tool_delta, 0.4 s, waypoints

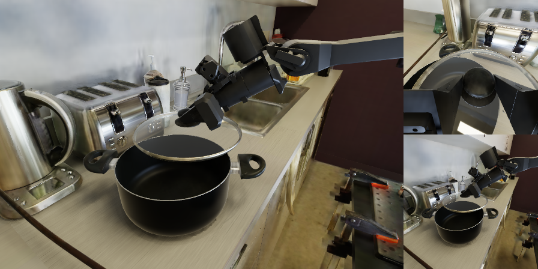R -29 187 465, -83 53 17, 20 1 98, 42. Camera 376, 1 45 89, 100 -1 0

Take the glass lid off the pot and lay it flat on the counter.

R490650470475502515458
